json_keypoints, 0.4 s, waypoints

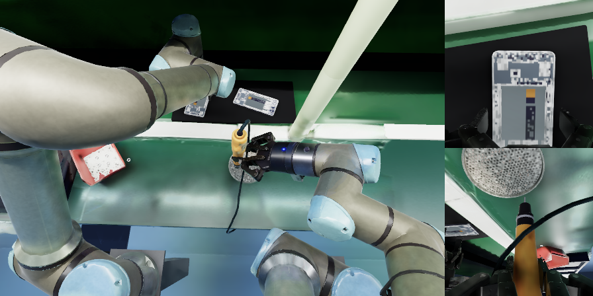R 330 -30 190, 28 78 -56, -94 34 0, 31. L 638 119 39, 0 -1 -100, 19 98 -1, 87. Camera 77 2 783, 41 2 -91, 3 -100 -1
{"right": {"points": [296.2, -123.8, 257.2, 354.1, -38.7, 190.3, 306.3, -21.3, 190.5]}, "left": {"points": [638.0, 119.6, 159.1, 648.1, 171.6, 38.8, 628.2, 66.0, 39.4]}}

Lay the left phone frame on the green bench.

{"right": {"points": [296.1, -123.7, 257.0, 339.5, -33.4, 190.2, 320.7, -26.5, 190.3]}, "left": {"points": [637.5, 119.3, 152.8, 647.4, 171.4, 32.5, 627.6, 65.9, 33.1]}}
